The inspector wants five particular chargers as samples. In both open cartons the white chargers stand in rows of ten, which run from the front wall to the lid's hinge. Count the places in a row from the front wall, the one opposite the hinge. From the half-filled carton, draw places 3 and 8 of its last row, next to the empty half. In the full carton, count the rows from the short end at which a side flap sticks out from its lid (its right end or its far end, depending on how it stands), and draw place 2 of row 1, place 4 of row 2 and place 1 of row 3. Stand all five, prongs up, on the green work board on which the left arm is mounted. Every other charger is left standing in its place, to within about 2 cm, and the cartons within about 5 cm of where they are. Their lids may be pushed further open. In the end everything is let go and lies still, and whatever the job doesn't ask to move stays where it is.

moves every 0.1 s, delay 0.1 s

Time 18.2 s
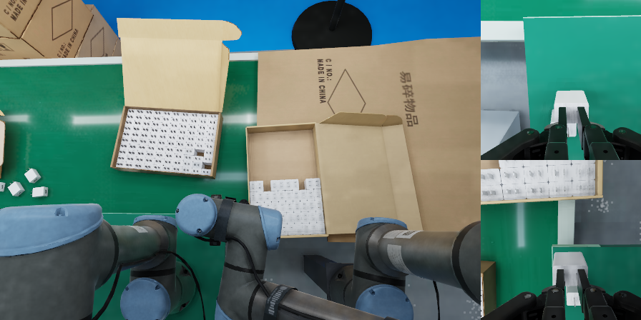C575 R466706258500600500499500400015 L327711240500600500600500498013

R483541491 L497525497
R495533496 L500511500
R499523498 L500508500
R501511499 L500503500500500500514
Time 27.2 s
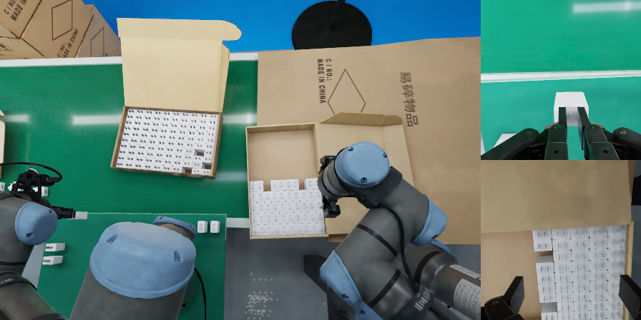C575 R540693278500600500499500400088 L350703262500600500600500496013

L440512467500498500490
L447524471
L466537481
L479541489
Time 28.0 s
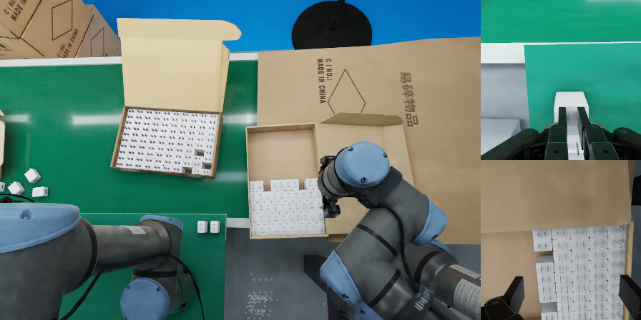C575 R540693278500600500499500400088 L325719249500600500600500498013

L500503500500499500519
L501502500500499500519
L501500500500499500519
L501500500500500500510
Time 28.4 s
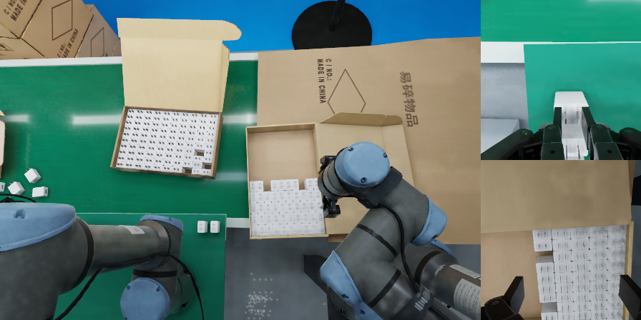C575 R540693278500600500499500400088 L325720249500600500600500499026

hold
hold
L501493500500500500540
L500486500500500500540
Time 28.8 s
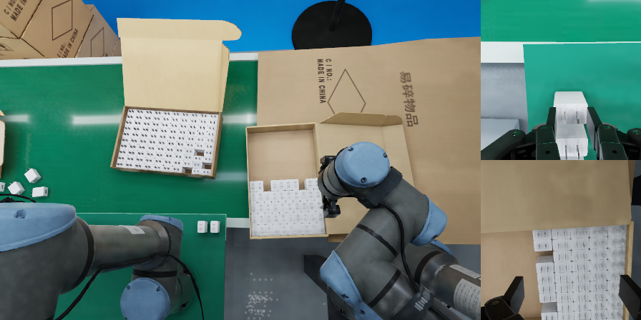C575 R540693278500600500499500400088 L326720249500600500600500499031

L500468500500500500540
L499455500500500500540
L499457500500500501530
L499468500500500501517
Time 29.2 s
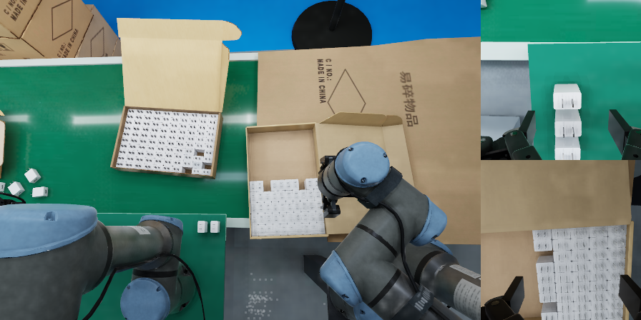C575 R540693278500600500499500400088 L326708249500600500600500499077

L499485500
L499493500
hold
hold
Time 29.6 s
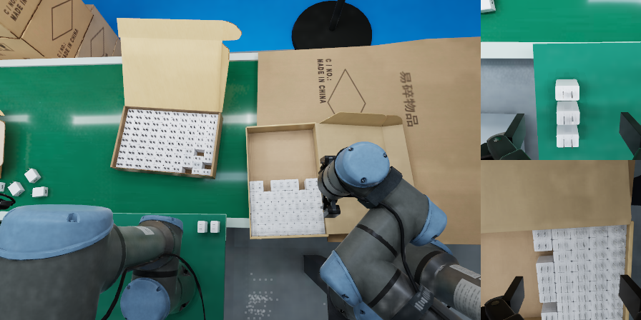C575 R540693278500600500499500400088 L326702249500600500600500499087

hold
hold
hold
hold
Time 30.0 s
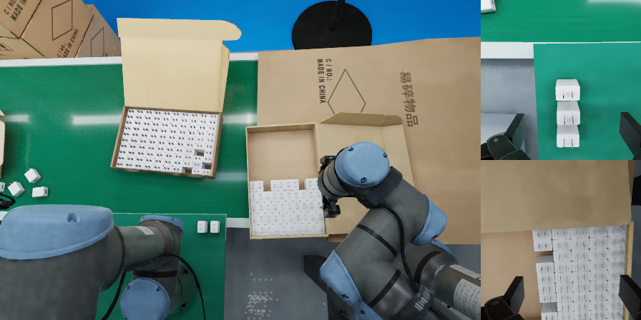C575 R540693278500600500499500400088 L326702249500600500600500499087

hold
hold
hold
hold
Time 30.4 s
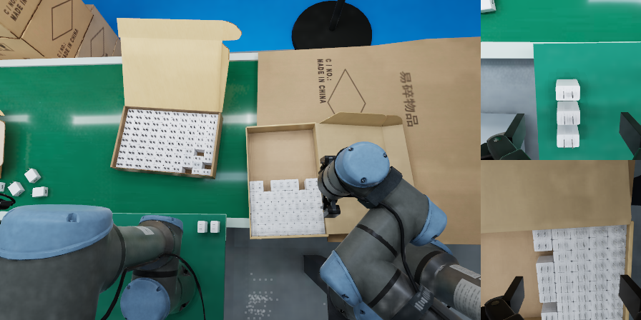C575 R540693278500600500499500400088 L326702249500600500600500499087

hold
hold
hold
hold
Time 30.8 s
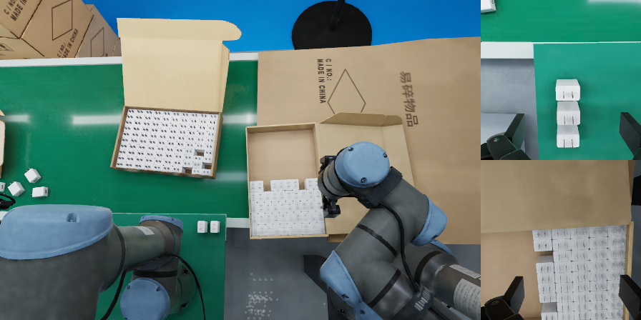C575 R540693278500600500499500400088 L326702249500600500600500499087

done
